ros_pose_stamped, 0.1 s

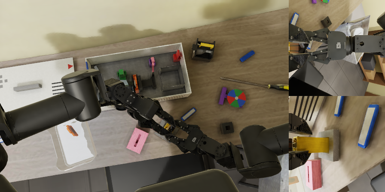R 216 -61 67, 45 53 -72, -76 65 1, 34. L 222 -53 155, -54 -62 -57, -75 66 -1, 23. Camera 202 34 990, 16 -3 -99, -16 -99 0
right_pose: {position: {x: 0.2165, y: -0.0607, z: 0.0673}, orientation: {x: -0.387, y: 0.843, z: 0.158, w: 0.338}}
right_gripper: {position: 0.0344}
left_pose: {position: {x: 0.2220, y: -0.0533, z: 0.1548}, orientation: {x: 0.364, y: -0.807, z: 0.196, w: 0.421}}
left_gripper: {position: 0.0229}

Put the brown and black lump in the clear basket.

right_pose: {position: {x: 0.2156, y: -0.0612, z: 0.0652}, orientation: {x: -0.388, y: 0.844, z: 0.158, w: 0.336}}
right_gripper: {position: 0.0000}
left_pose: {position: {x: 0.2217, y: -0.0535, z: 0.1548}, orientation: {x: 0.364, y: -0.807, z: 0.197, w: 0.421}}
left_gripper: {position: 0.0000}
